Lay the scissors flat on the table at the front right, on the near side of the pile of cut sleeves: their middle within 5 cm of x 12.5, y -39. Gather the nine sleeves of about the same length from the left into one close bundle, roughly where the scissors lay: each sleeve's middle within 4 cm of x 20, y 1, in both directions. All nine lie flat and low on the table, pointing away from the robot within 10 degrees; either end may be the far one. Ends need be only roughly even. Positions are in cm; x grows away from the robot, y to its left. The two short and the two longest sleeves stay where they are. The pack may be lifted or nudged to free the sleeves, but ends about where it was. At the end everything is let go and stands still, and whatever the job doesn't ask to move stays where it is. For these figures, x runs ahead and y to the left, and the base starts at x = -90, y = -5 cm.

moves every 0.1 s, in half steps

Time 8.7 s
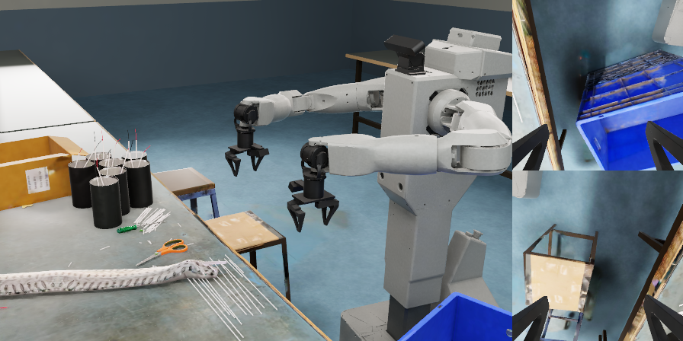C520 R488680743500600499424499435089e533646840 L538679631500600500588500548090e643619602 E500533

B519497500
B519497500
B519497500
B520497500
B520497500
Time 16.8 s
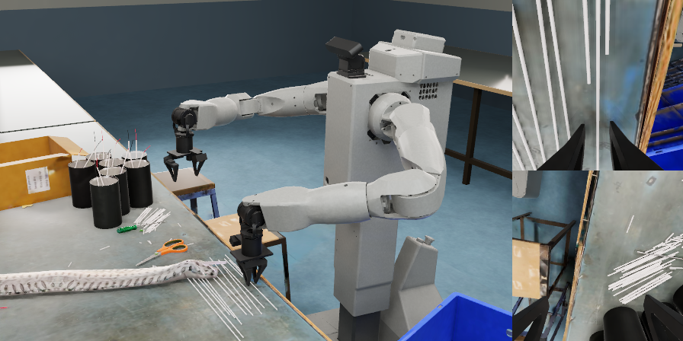C520 R436680730500600499424499435089e482646826 L495715615500600501589500547023e599641589 E500533

L500518500
L500500500
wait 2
L500504500
L503508499
L502510501
L500508500
L500508500
L500508500500500500483
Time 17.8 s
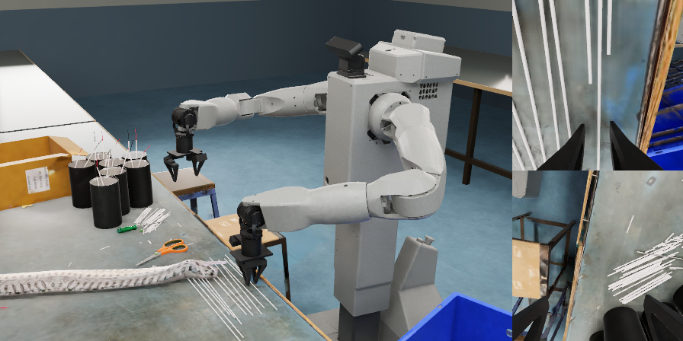C520 R436680730500600499424499435089e482646826 L495715615500600501588499547018e599641589 E500533

L500508500500500500483
L500508500500500500494
L504508501501500498505
L504506501501500498505
L504506501
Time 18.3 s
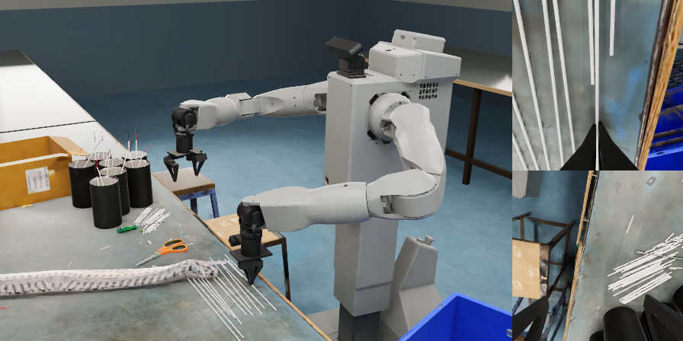C520 R436680730500600499424499435089e482646826 L495715615499600501588500547002e599641589 E500533

L504508501501500498496
L504508501
L504506501
L504506501
L504508501
L504496501
L504484501
L504478501
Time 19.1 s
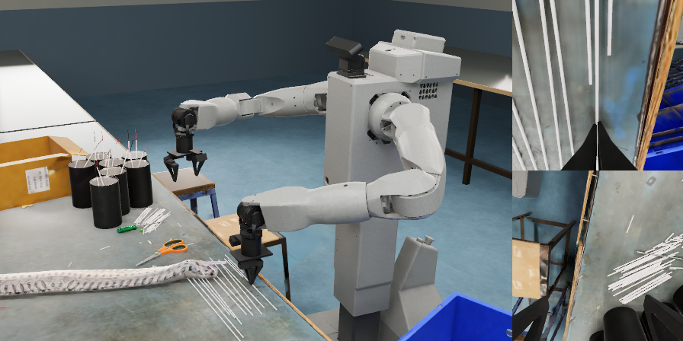C520 R436680730500600499424499435089e482646826 L495715615500600501589499546001e599641589 E500533

L501474498
L496478499
L496484494
L498490495
L500492496
L498492495
L498492495
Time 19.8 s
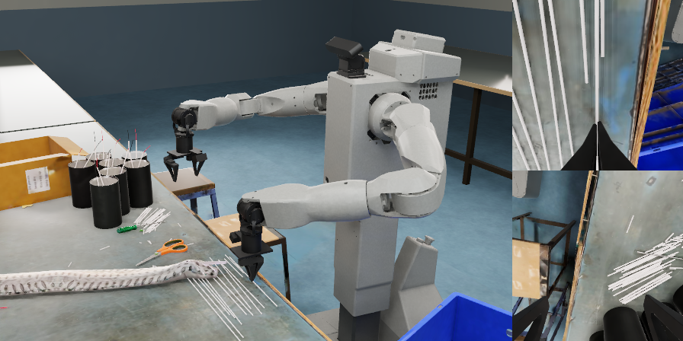C520 R436680730500600499424499435089e482646826 L495713616501600502589499546001e599640589 E500533

L500496496
hold
hold
hold
hold
hold
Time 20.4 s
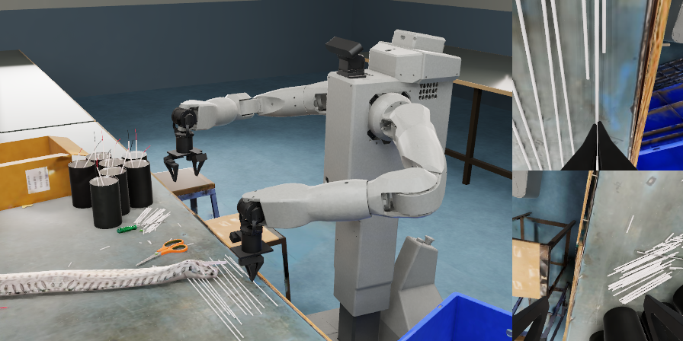C520 R436680730500600499424499435089e481645826 L496713615501600501589499546001e598640589 E500533

R496510477499484502465 L476502508
R494516455500468504465 L453504516500496500500
R494520438500460504479e482480457 L459508517
R498522433500460504500e480470456 L478510517
R492510437498460506500 L495508507
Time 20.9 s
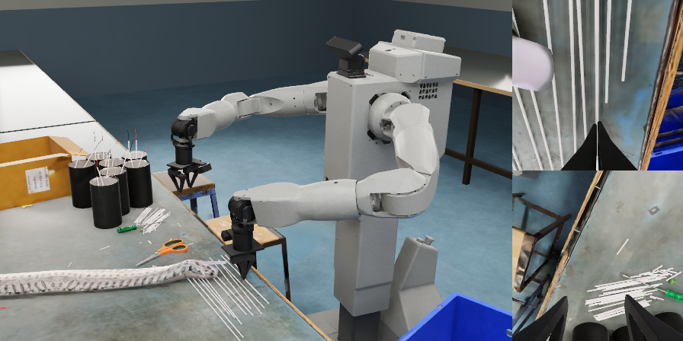C520 R436687722499600501443500418053e479644820 L489713618501600501588499547001e592641590 E500533

R485498439495462507500 L501506496
R489508440498462506500e485474456 L501506496500500500514
R493516440500462504500e485470456 L501506498500500500510
R492510441500462506500 L500492500500500500506
R488500436497462507500 L500478500
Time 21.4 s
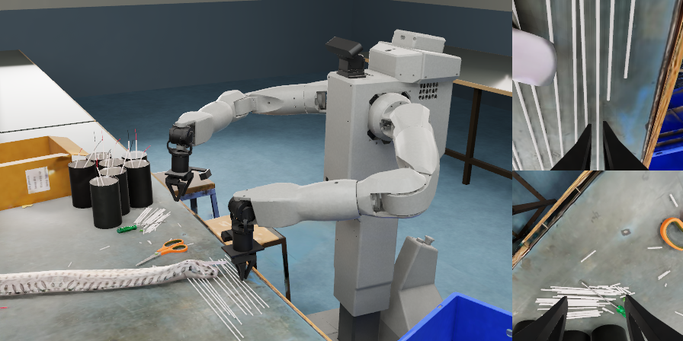C520 R433689708494600498474496404053e476640810 L489713618501600501588499548011e593641590 E500533

R491512439500462506500 L473478487500500500540
R492518437500462504500e491482450 L445480477499500502540
R496522438500460504500e491480450 L425486471499500502540
R491512439500460506500 L426488480500502500522
R490504436498462506500 L434492488500502500511e443512521
